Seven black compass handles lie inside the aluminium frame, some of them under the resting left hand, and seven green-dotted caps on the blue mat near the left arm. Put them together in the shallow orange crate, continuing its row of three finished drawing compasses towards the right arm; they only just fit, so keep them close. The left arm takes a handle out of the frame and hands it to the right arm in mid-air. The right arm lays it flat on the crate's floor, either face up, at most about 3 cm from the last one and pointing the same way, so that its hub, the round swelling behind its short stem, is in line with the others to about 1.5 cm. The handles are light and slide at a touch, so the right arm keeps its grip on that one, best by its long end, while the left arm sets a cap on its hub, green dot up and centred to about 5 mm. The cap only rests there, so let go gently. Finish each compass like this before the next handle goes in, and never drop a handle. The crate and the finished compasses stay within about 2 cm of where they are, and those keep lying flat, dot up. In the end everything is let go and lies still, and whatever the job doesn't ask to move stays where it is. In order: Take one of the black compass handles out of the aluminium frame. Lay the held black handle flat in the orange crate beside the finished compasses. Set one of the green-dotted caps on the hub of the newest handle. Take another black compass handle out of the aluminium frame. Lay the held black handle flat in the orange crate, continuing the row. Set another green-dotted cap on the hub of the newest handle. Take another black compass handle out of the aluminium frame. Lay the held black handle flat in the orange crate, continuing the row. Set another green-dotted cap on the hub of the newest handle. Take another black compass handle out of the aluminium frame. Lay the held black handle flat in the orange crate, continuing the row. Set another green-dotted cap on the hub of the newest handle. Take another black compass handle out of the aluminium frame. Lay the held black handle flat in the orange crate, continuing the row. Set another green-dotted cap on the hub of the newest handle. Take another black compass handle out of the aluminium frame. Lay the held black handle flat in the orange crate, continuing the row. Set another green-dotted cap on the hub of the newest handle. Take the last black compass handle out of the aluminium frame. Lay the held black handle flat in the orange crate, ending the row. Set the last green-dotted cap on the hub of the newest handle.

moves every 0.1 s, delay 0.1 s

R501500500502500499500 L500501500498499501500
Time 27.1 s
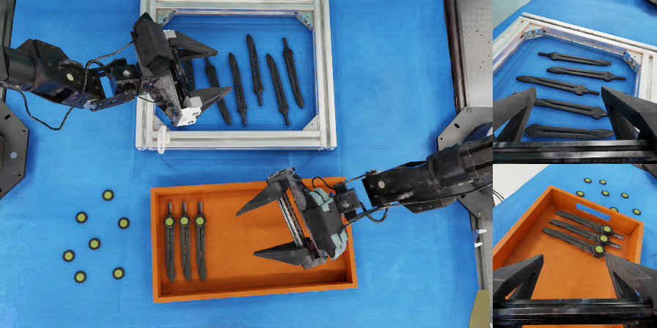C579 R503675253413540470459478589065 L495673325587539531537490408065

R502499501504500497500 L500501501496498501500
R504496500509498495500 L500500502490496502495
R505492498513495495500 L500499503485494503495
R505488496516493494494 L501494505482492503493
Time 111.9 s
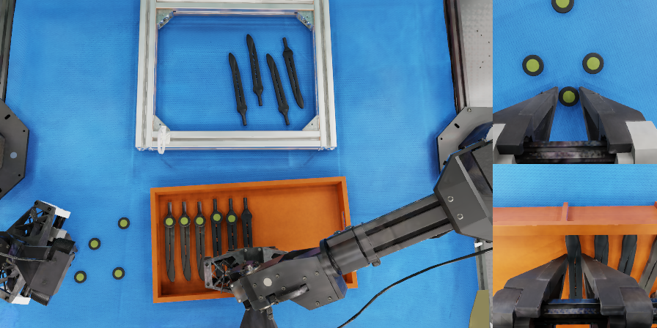C579 R510699242501599514400502492012 L433696247533594488468499405020

L502472501
L506462499499501500500
L507466497
L517475500497504499500
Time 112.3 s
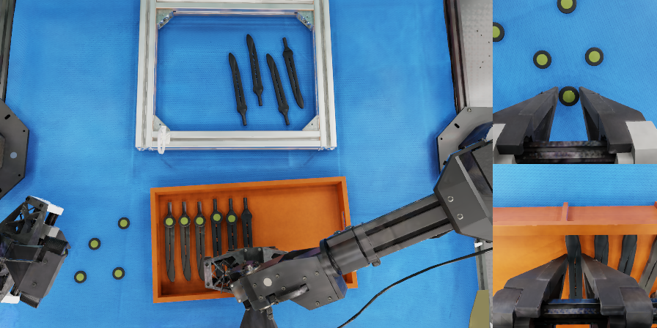C579 R510699242501599514400502492012 L433688248532594490466502406020

L527480503497509497500
L538485506496513496500
L543489506495517495500
L546492506494515496500
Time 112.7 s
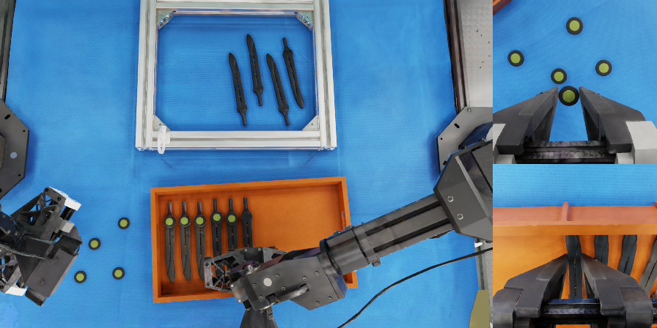C579 R510699242501599514400502492012 L442683251531593483447502415020

L546493506494511497500
L546494507495505498500
L546494507496500498500
L546494508497498498500
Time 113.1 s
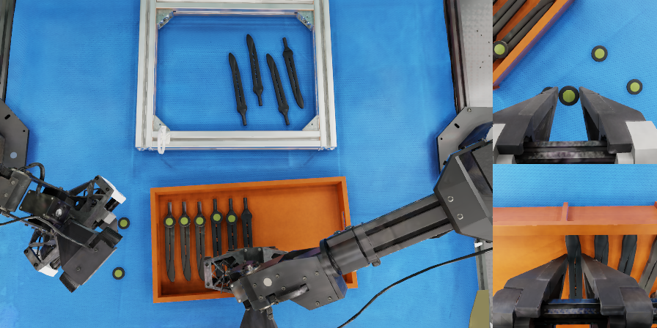C579 R510699242501599514400502492012 L455683254530593477437501422020

L546494508498499498500
L546494509
L545494510
L546493510498498498500
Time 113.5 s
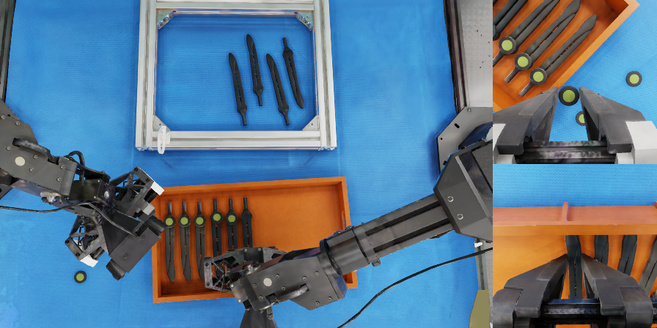C579 R510699242501599514400502492012 L468683257530592476437500422020

L547493510
L546493511
L547492511
L546493511
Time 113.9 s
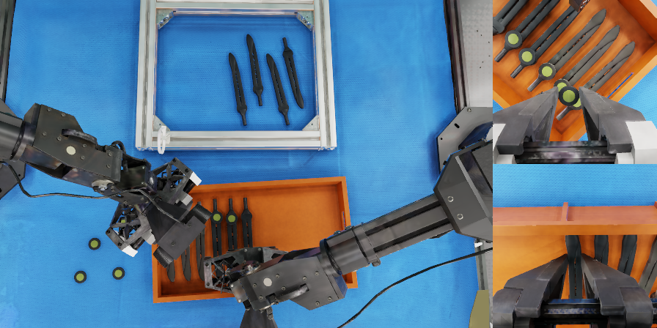C579 R510699242501599514400502492012 L484684261529592476438499422020

L544493511
L532492508
L529493507
L527494505
